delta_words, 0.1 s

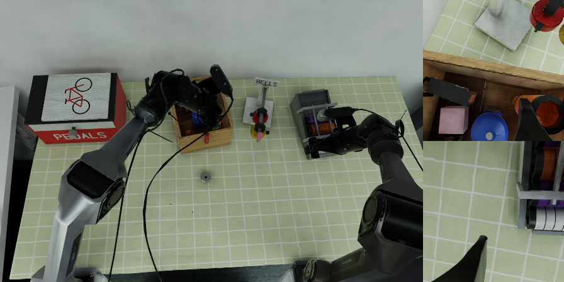R 353 815 358, -13 96 23, 98 9 20, 100. L 44 760 438, 48 85 21, 41 0 -91, 30. Camera 909, 4 91 42, 100 -4 0

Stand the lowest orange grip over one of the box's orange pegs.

R right 24 down 4 away 11 tipaway 2 cw 1 tipright 4 close 1 L right 2 up 1 near 1 tipaway 0 close 11
